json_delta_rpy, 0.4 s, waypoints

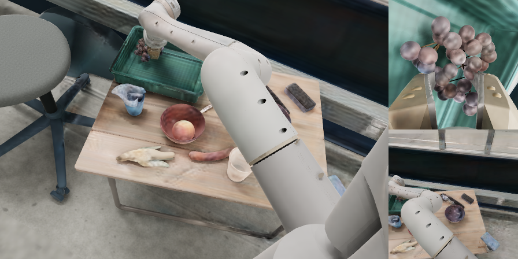R 833 387 47, 42 16 -89, 85 27 45, 59. Camera -64 182 859, 57 -1 -82, 16 -98 12

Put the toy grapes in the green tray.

{"arm": {"position": {"x": -0.1, "y": -0.5, "z": -13.1}, "rotation": {"roll": -0.2, "pitch": 0.0, "yaw": -0.2}, "grip": 0.53}}
